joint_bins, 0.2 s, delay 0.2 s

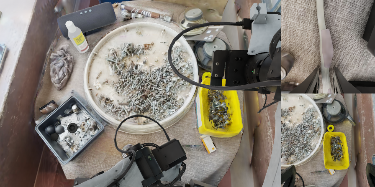R joints -13 76 97 -84 -6 -12, 271 -170 317, 47 0 -88, 1 -100 1, 98. L joints -58 64 25 -51 0 26, 69 17 14, -1 2 -100, -99 -11 1, 23. Camera 58 1 718, 35 6 -93, 8 -100 -4

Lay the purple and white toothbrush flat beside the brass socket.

128 128 128 128 128 128 255 132 123 136 118 127 130 60
